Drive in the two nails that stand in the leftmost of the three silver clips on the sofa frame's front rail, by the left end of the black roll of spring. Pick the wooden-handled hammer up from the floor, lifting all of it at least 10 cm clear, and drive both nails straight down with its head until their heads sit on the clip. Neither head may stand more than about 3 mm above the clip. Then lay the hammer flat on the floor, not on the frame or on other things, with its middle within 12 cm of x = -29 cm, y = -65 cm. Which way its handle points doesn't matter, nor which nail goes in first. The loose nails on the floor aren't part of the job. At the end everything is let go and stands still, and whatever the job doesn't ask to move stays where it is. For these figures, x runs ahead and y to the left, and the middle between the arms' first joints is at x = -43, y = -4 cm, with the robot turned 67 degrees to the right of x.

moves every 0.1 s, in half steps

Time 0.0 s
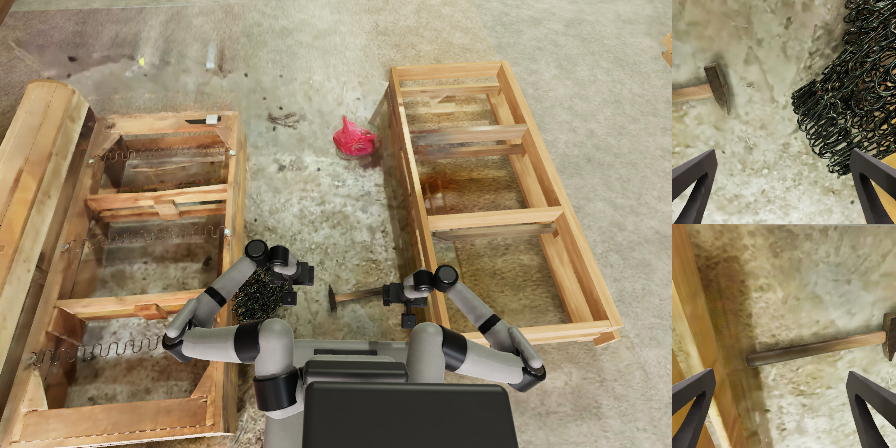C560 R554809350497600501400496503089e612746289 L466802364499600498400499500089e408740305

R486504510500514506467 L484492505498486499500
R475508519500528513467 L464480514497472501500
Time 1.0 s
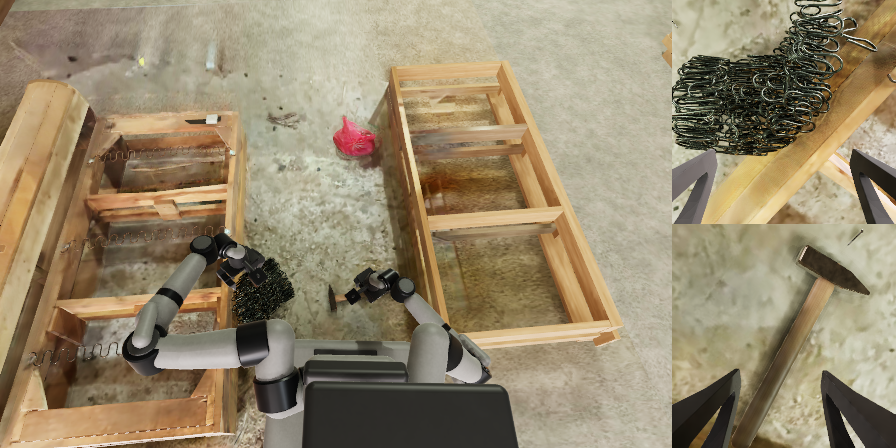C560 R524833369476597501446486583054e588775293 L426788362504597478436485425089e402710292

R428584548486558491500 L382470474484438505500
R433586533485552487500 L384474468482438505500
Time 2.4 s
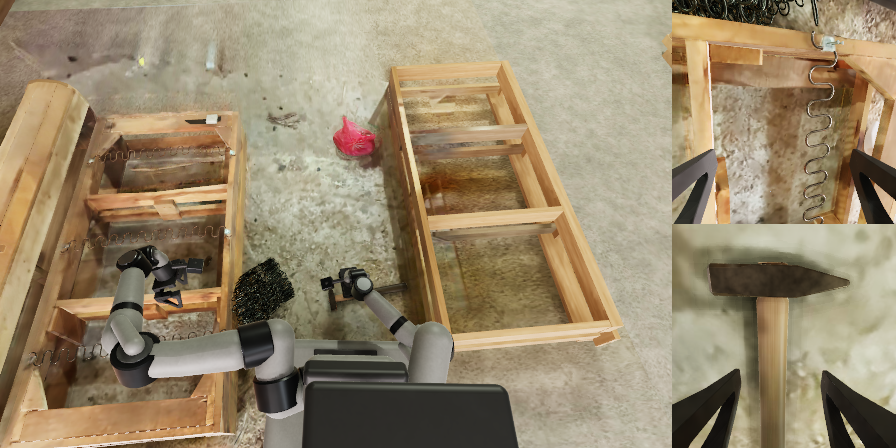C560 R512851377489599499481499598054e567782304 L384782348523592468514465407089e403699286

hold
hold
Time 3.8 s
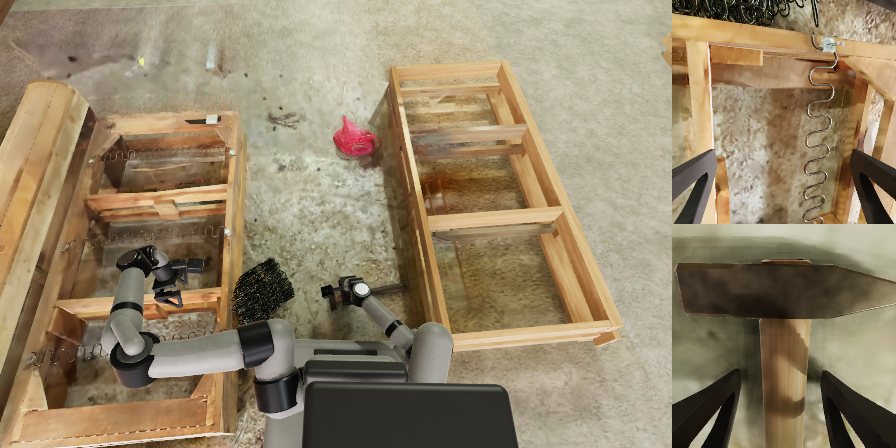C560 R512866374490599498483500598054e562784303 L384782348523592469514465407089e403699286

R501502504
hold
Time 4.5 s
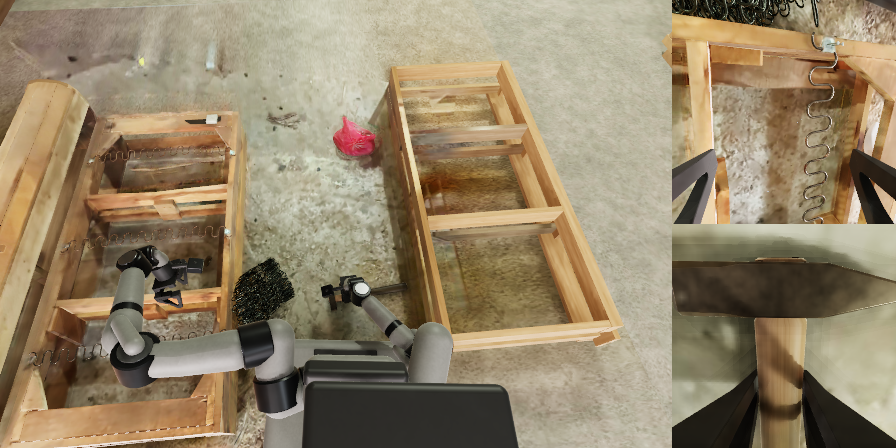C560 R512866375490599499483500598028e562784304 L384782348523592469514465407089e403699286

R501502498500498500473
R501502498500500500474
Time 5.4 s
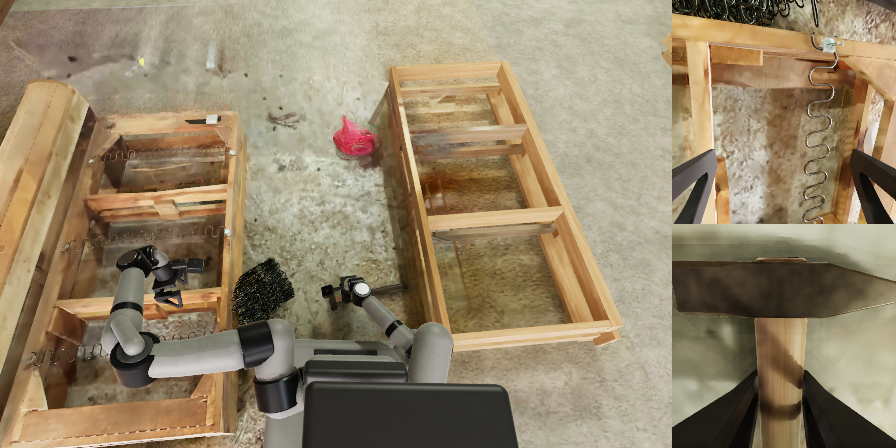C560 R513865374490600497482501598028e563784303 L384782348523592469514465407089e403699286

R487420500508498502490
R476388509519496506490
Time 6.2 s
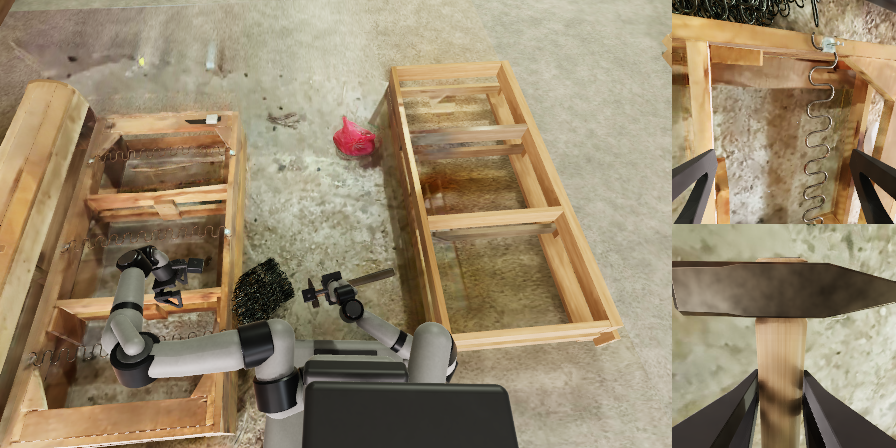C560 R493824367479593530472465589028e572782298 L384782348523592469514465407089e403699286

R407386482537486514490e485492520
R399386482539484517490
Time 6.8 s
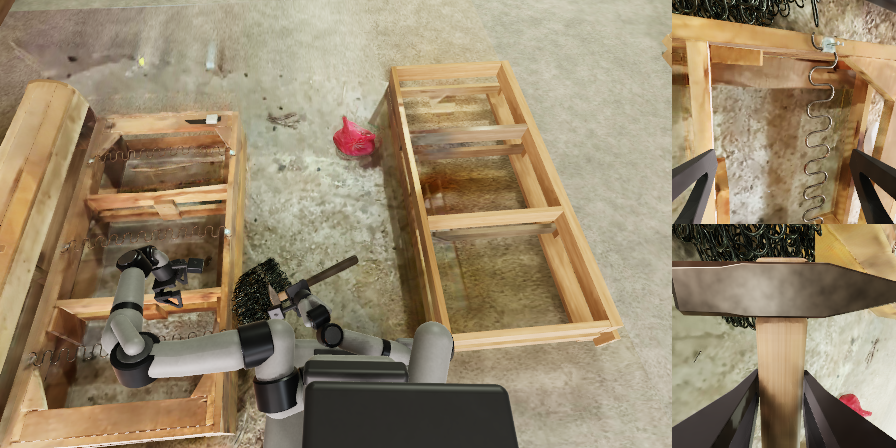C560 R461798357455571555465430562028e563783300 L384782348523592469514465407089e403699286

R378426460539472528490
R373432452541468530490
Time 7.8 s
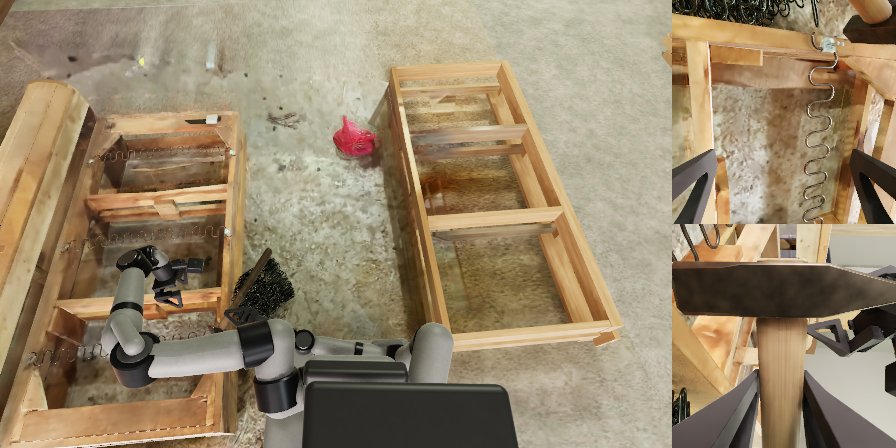C560 R415792336406508533492400502028e546785301 L384782348523592469514465408089e403699286

R477480494507488517490e478500503
R489472503503498509490e488502498
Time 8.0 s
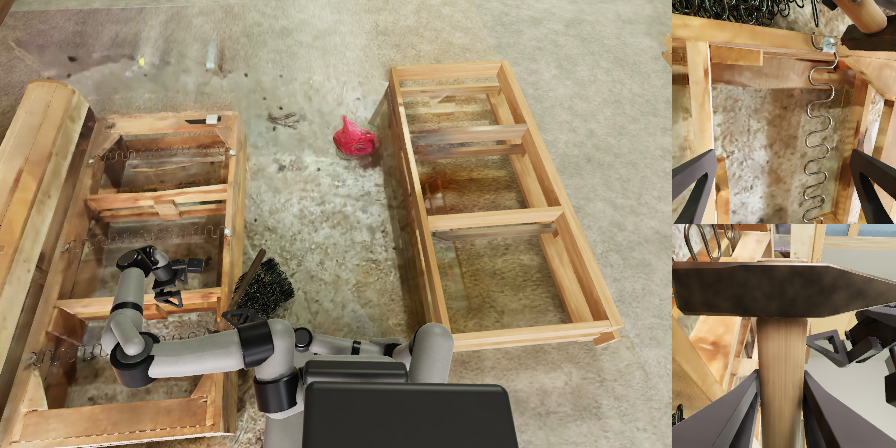C560 R414793335405505530495400501028e544784302 L384782348523592469514465408089e403699286

R494468504502502507490
R496470501502500507490
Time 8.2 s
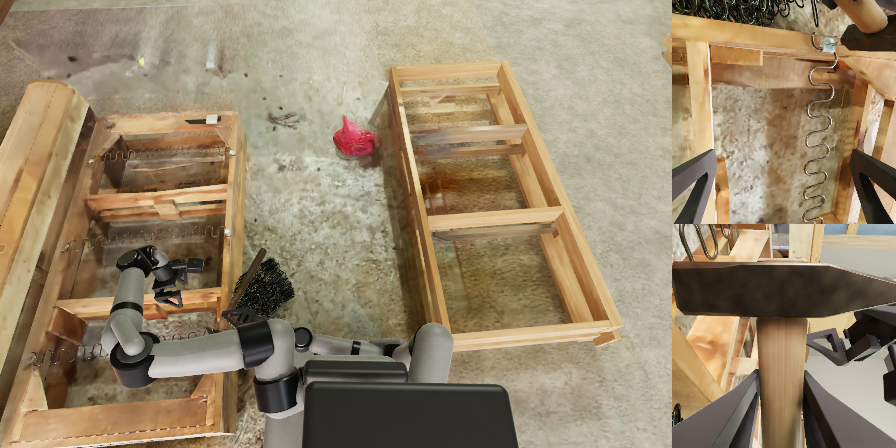C560 R414793336405505530495400501028e544785301 L384782348523592469514465408089e403699286

R495472503502500507490
R495472503502500507490
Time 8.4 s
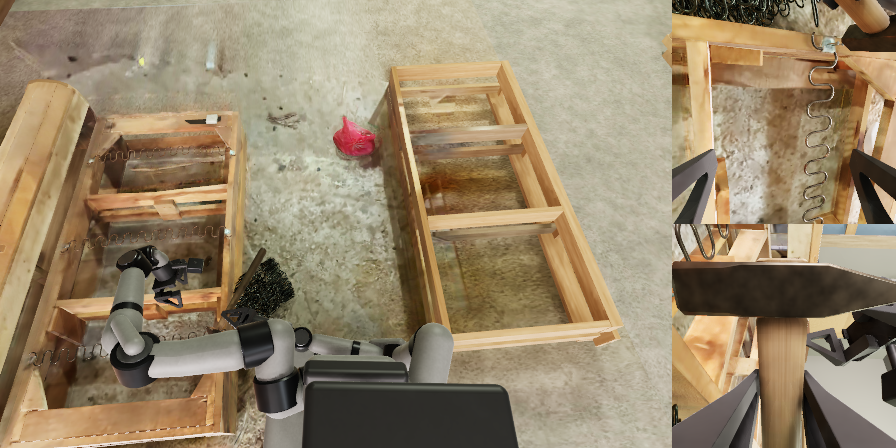C560 R414792336405504530496400500028e544785301 L384782348523592469514465408089e403699286

R496476501
R498486499
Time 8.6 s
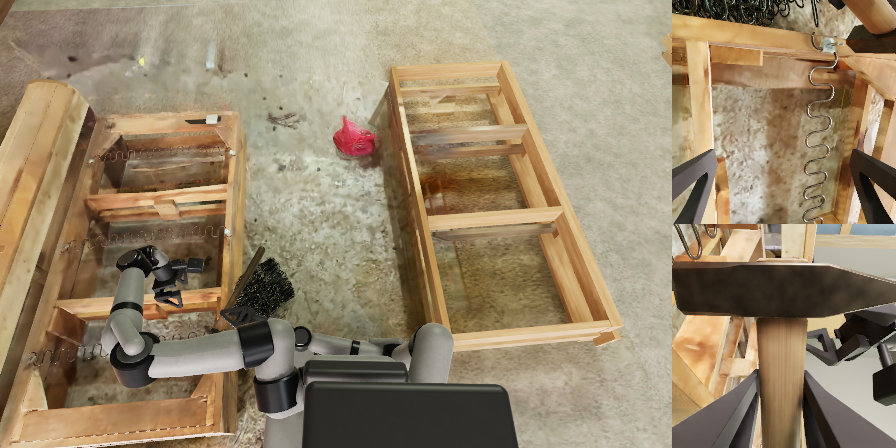C560 R413790336405502530498400500028e544785302 L384782348523592469514465408089e403699286

R500496500
R501498503
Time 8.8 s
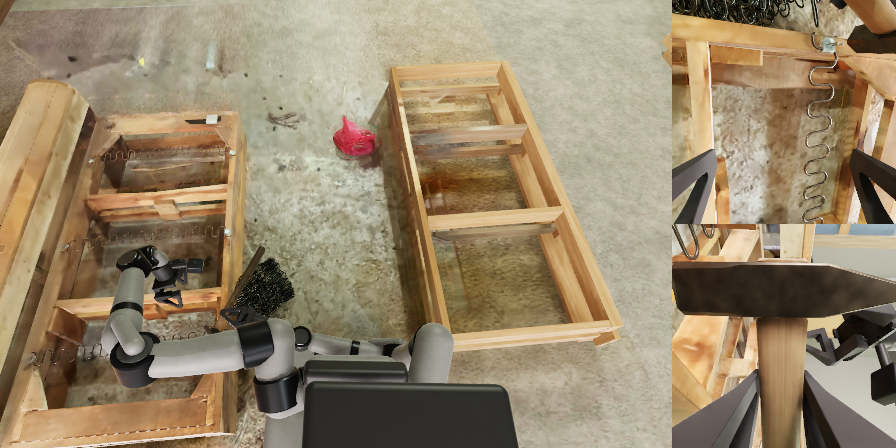C560 R413789336405502530498400500028e544785302 L384782348523592469514465408089e403699286

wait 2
R499466504501500504490
R499430510499500508490
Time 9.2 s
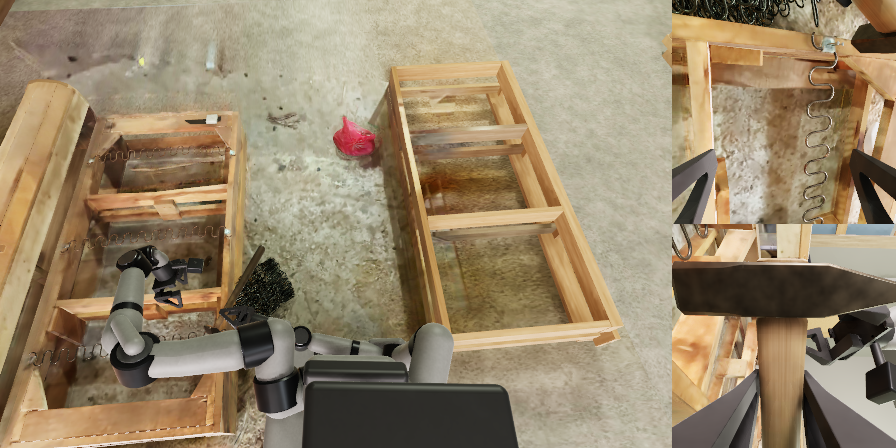C560 R413785336405500530500400500028e544784302 L384782348523592469514465408089e403699286

R499444508499500508490
R500480506
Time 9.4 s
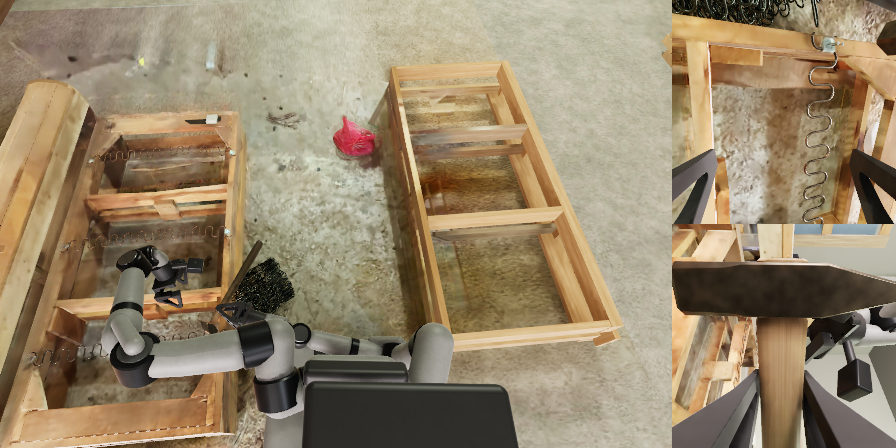C560 R413779336404496529504400500028e543784302 L384782348523592469514465408089e403699286

R503578505
R503646503
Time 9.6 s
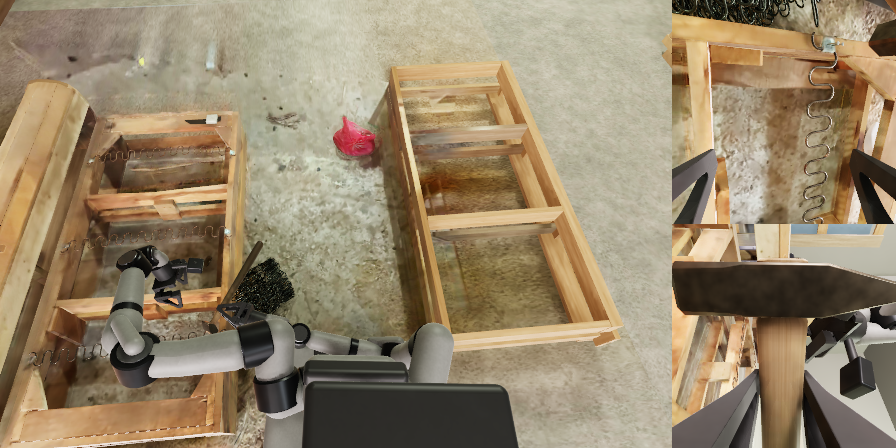C560 R413785337405494530506400499028e543784302 L384782348523592469514465408089e403699286

R504558501498500493490
R500420494497498495490
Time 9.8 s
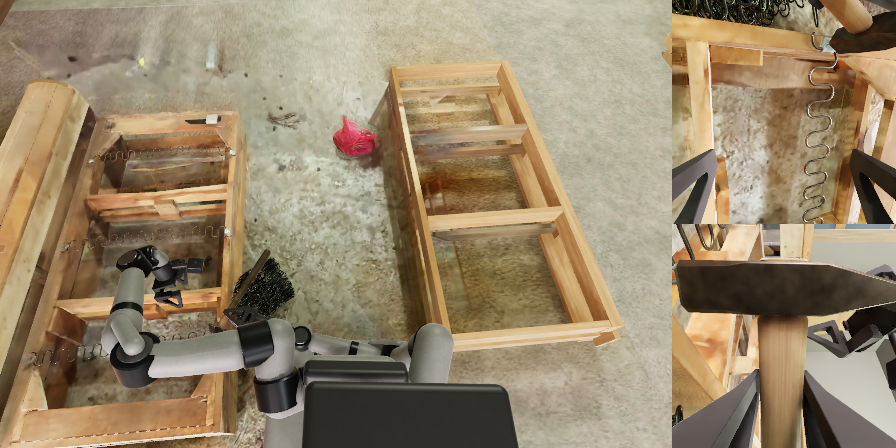C560 R414791337405499530501400501028e542785301 L384782348523592469514465408089e403699286

R494392494e510500501
R500456506e499502496
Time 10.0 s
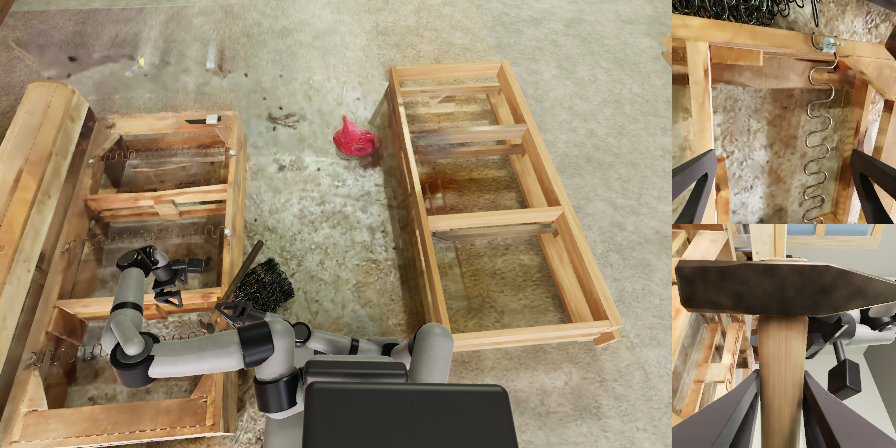C560 R413776337405493529507400499028e543784302 L384782348523592469514465408089e403699286

R504592506498502493490
R503664497496500492490
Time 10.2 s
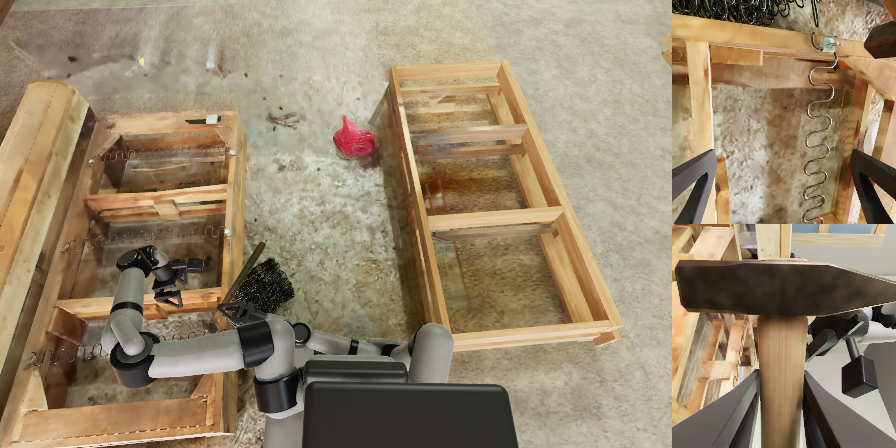C560 R413787337405495530505400499028e542785301 L384782348523592469514465408089e403699286

R503558497496500492490
R499412497
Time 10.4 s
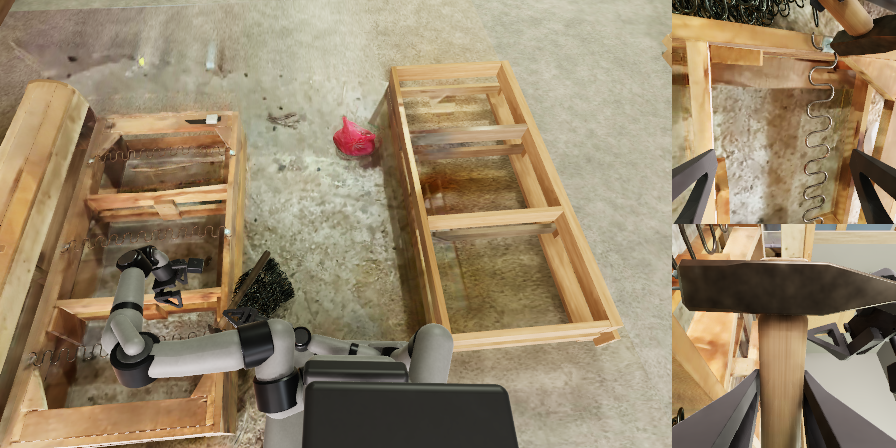C560 R414791337405499530501400501028e542786300 L384782348523592469514465408089e403699286

R496394499
R500458506e499502497
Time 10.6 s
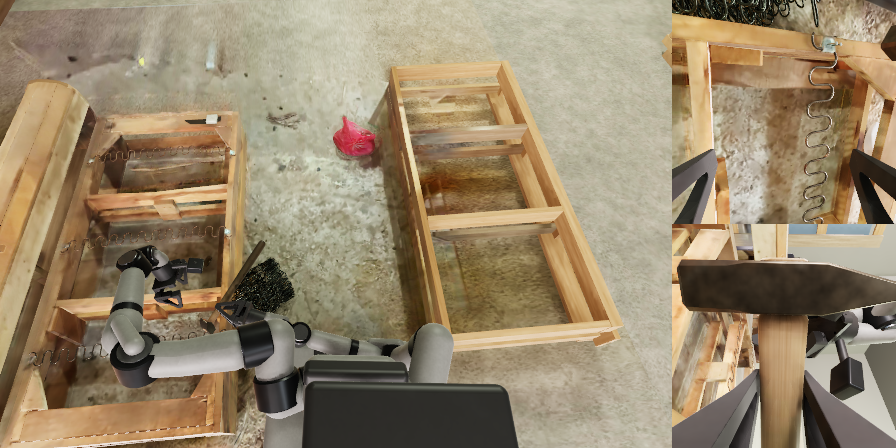C560 R413777337405494529506400499028e543785301 L384782348523592469514465408089e403699286

R503590503e494510481
R503664499498500493490
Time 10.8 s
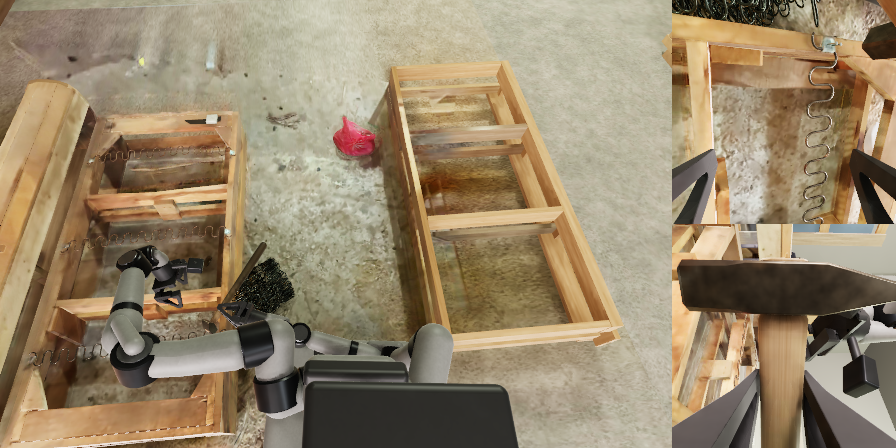C560 R413787338405495530505400499028e542786299 L384782348523592469514465408089e403699286

R501560496497498495490
R500412494
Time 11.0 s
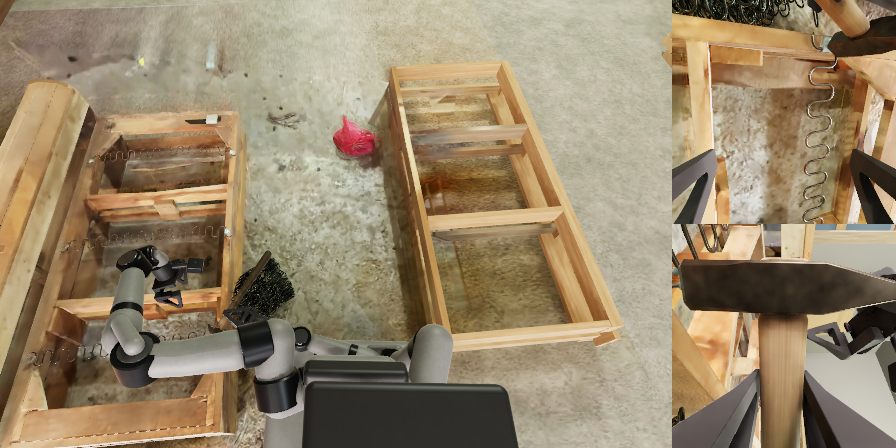C560 R414791337405499530501400501028e542786298 L384782348523592469514465408089e403699286

R497394497
R499458504e501500498
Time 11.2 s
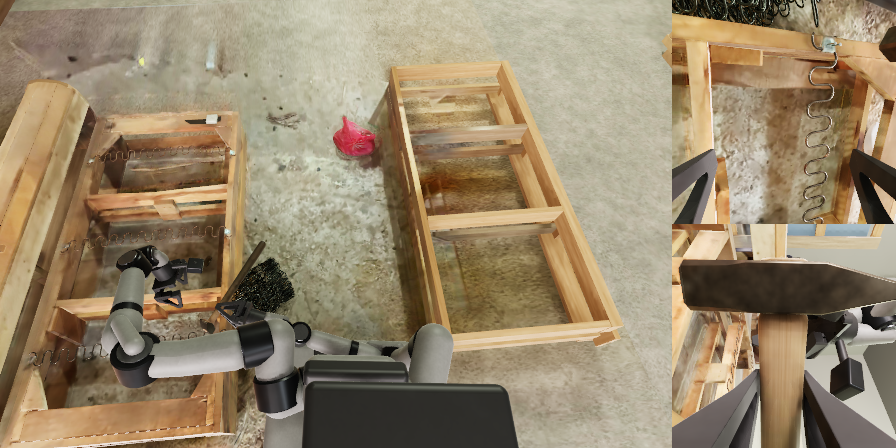C560 R413777337404493529507400498028e542786299 L384782348523592469514465408089e403699286

R501592503498502493490e492508485
R504662499496502492490
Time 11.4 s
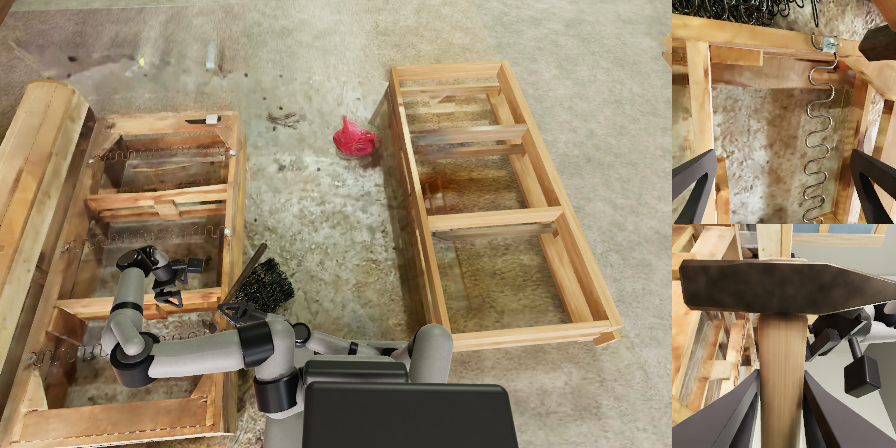C560 R413788338405495530505400498028e542786298 L384782348523592469514465408089e403699286

R502558494496500492490
R500414494
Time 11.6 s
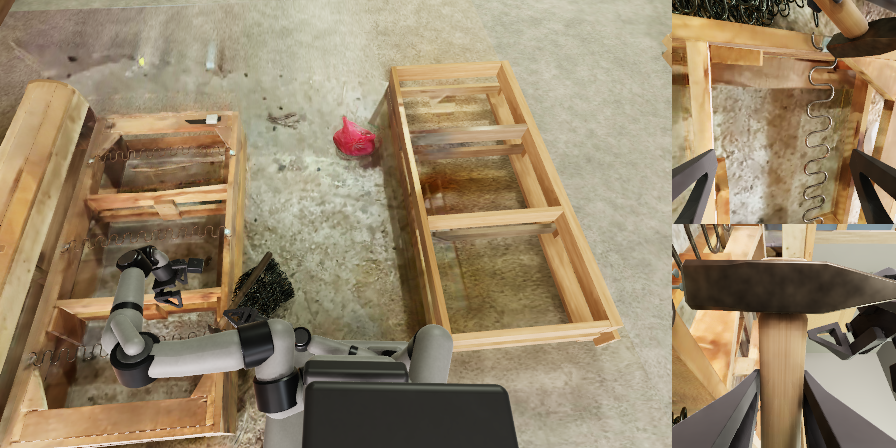C560 R414792337405499530501400501028e541787297 L384782348523592469514465408089e403699286

R497394497
R501458504
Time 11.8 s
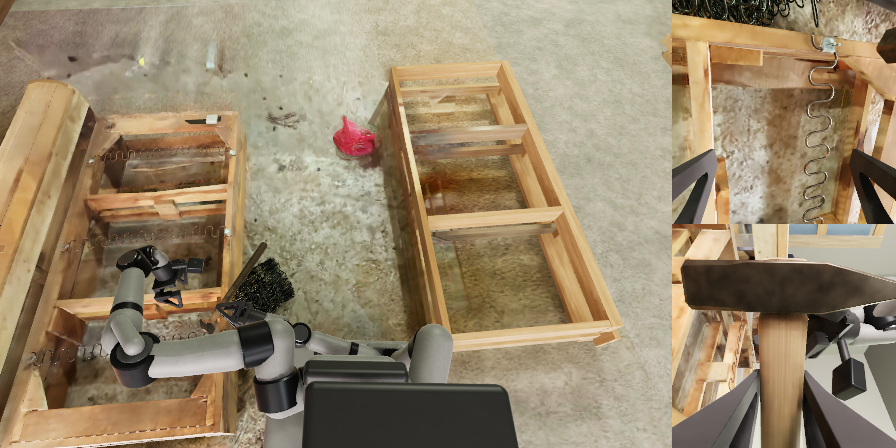C560 R413778337405494529506400499028e542786298 L384782348523592469514465408089e403699286

R501592503497500495490
R504662501498500493490
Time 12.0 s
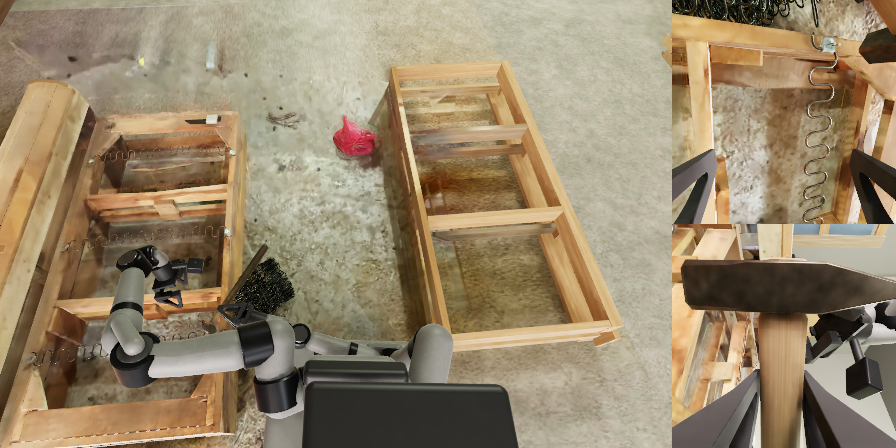C560 R413788337405495530505400499028e542787298 L384782348523592469514465408089e403699286

R504558501498500493490e495508482
R500412494e510506489
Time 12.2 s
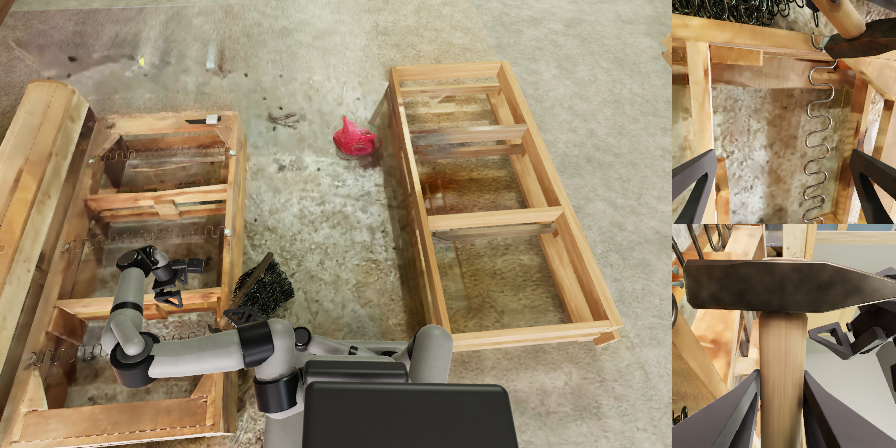C560 R414792338405499530501400500028e541787296 L384782348523592469514465408089e403699286

R495396496
R499460497
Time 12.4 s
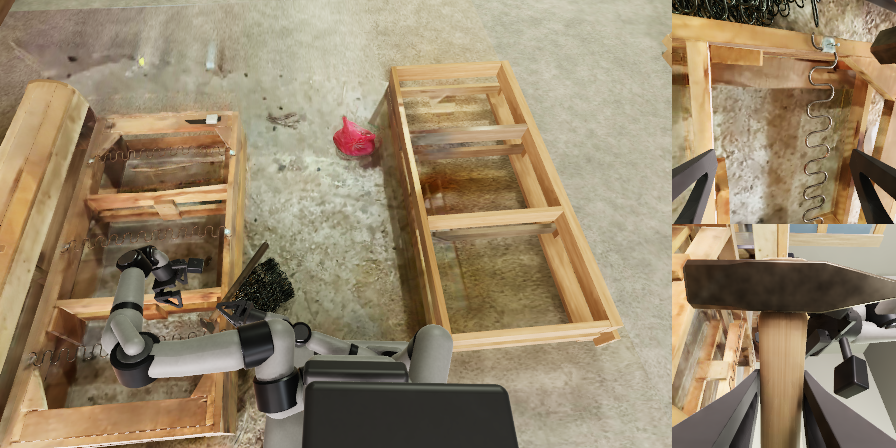C560 R413778337405494530506400498028e541787296 L384782348523592469514465408089e403699286

R501590498497500495490
R503660497496500492490
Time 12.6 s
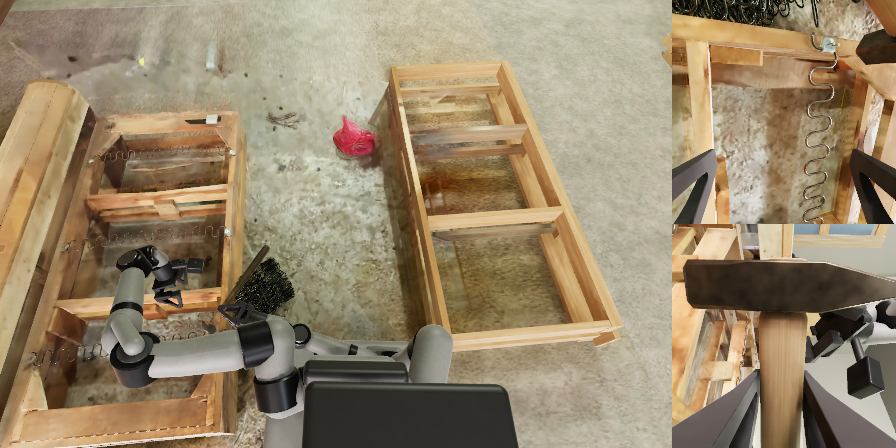C560 R413783337405494529506400498028e541787296 L384782348523592469514465408089e403699286

R503556499496500492490
R501412496
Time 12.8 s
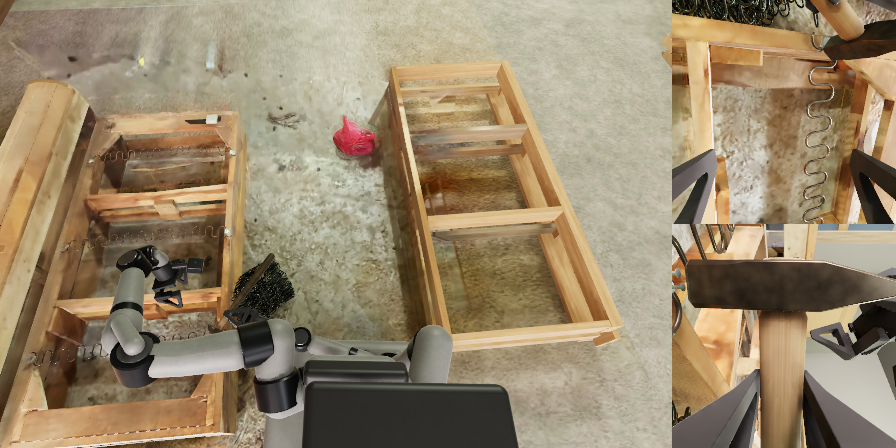C560 R414793337405500530501400501028e541788295 L384782348523592469514465408089e403699286

R497396497
R501458504
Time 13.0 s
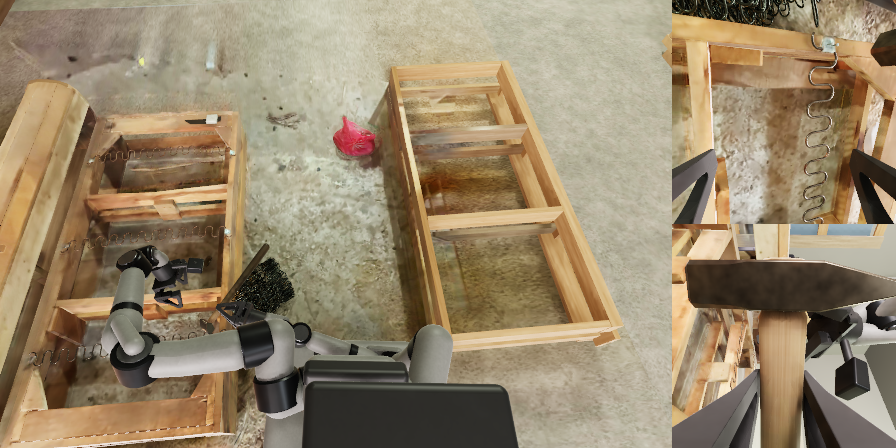C560 R413779337405494529506400499028e541787296 L384782348523592469514465408089e403699286

R502590501
R503662499497500495490
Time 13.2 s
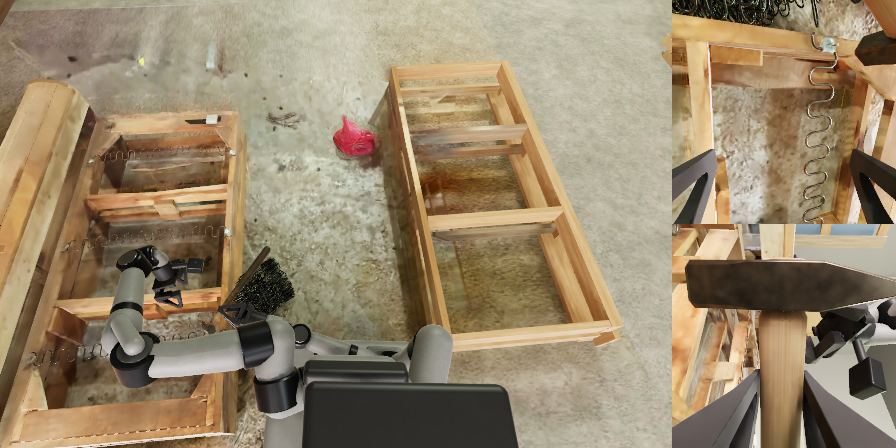C560 R413789337405495529505400499028e541787296 L384782348523592469514465408089e403699286

R502580501e491508482
R499456496e507506485
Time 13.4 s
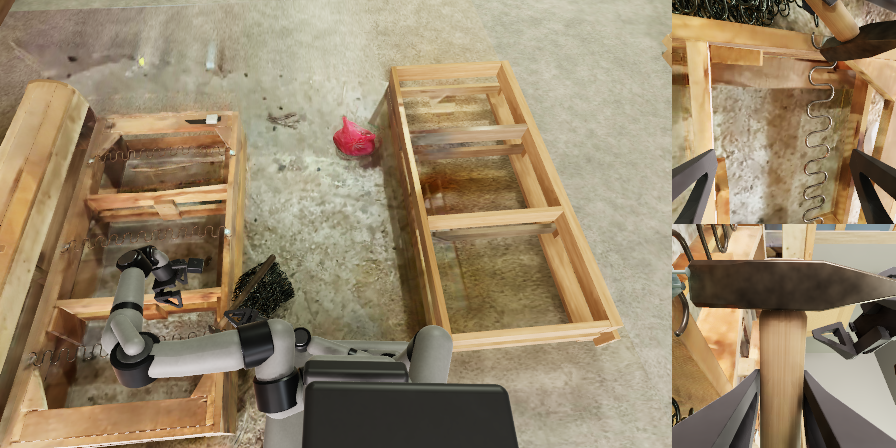C560 R414798338405498530502400501028e540788294 L384782348523592469514465408089e403699286

R497430497
R499474497
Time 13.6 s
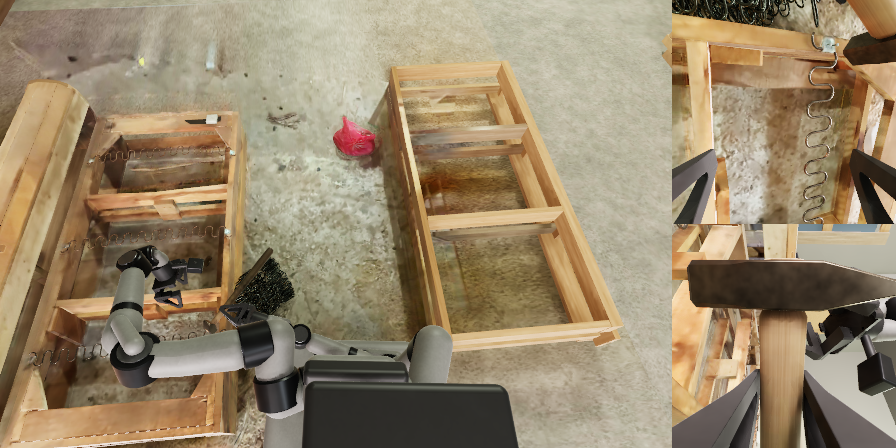C560 R413786338405495530505400499028e540788294 L384782348523592469514465408089e403699286

R499520496498498493490
R502522494498498493490
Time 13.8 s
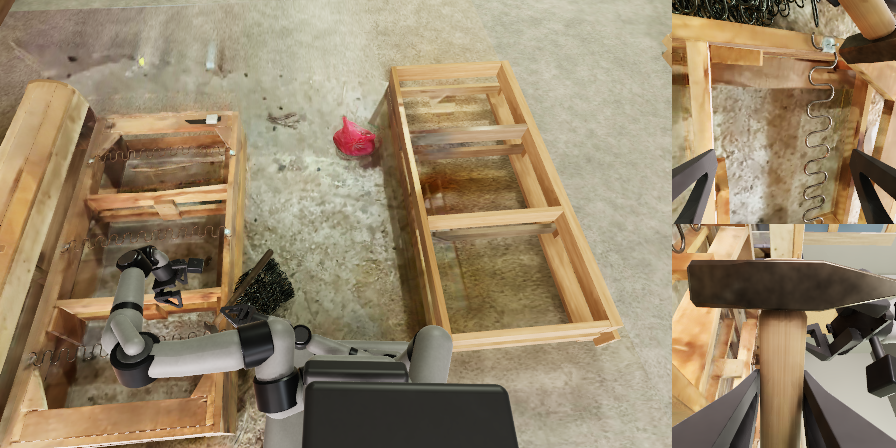C560 R413789338405497530503400500028e541788294 L384782348523592469514465408089e403699286

R499506497
R499504497
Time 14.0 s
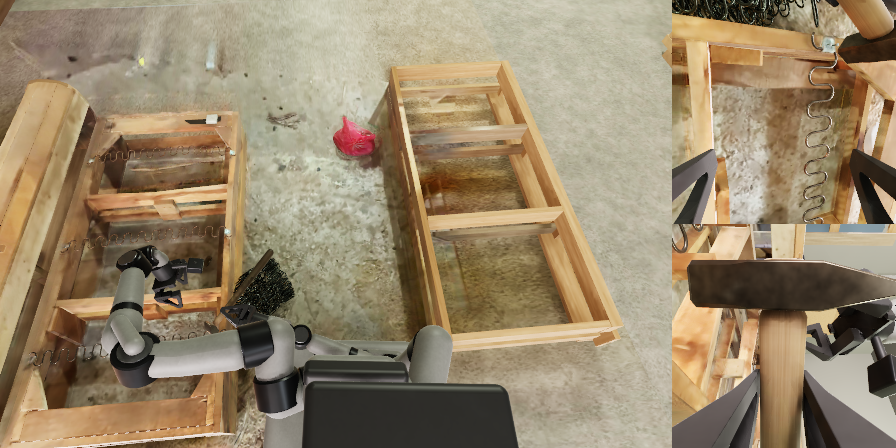C560 R413789338405497530503400500028e541788294 L384782348523592469514465408089e403699286

R499504497
R499504497
R499504497
hold
